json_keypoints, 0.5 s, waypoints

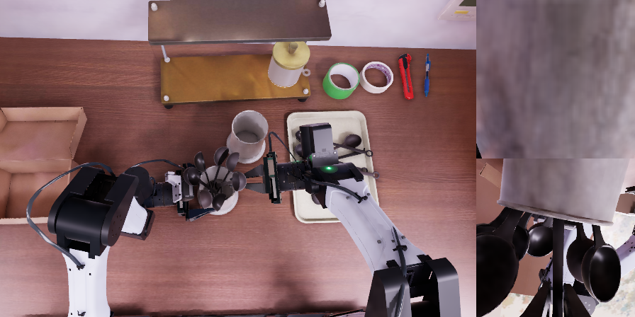R 306 -31 182, -5 97 -23, -98 -10 -19, 11. L 313 16 51, 8 -100 -5, -100 -8 0, 84. Camera 150 2 864, 29 -5 -96, -1 -100 5
{"right": {"points": [312.3, -147.3, 210.5, 321.1, -29.2, 185.3, 290.6, -32.3, 179.5]}, "left": {"points": [303.7, 135.9, 56.3, 261.6, 12.2, 50.6, 365.2, 20.6, 51.0]}}

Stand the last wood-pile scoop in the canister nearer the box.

{"right": {"points": [309.3, -149.9, 195.0, 311.8, -32.9, 166.6, 292.1, -34.8, 164.0]}, "left": {"points": [304.6, 136.8, 57.1, 270.3, 13.4, 51.5, 360.0, 21.3, 52.3]}}
